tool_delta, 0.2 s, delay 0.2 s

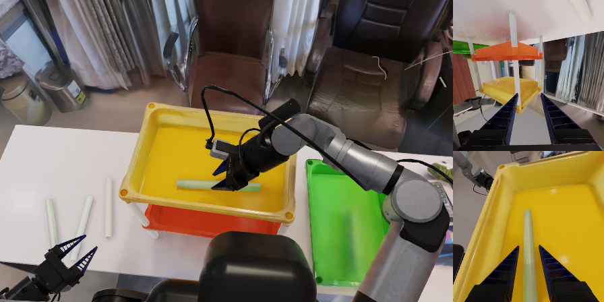R -43 835 373, -72 69 -7, 6 16 99, 43. L -410 974 238, 64 18 75, -76 0 65, 51. Camera 1204, -1 87 49, 100 1 0

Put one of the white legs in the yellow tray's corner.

R489499509500500500457 L500500500500500500501
